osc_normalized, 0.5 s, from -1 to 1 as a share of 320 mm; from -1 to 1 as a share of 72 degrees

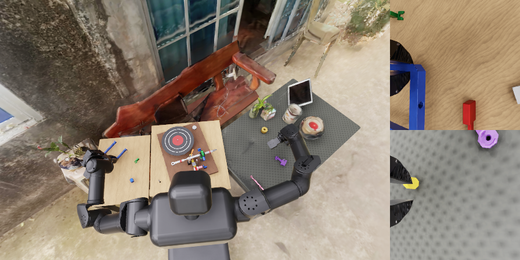R 445 -680 55, 15 -40 -90, 94 34 0, 22. L 423 498 60, 31 -26 -91, 64 77 -1, 10. Camera -93 -20 1300, 49 -3 -87, -9 -100 -2

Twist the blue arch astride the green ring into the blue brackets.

[-0.011, -0.040, 0.009, -0.019, -0.002, -0.015, 0.54, 0.010, -0.005, 0.006, 0.014, -0.008, -0.009, 1.00]
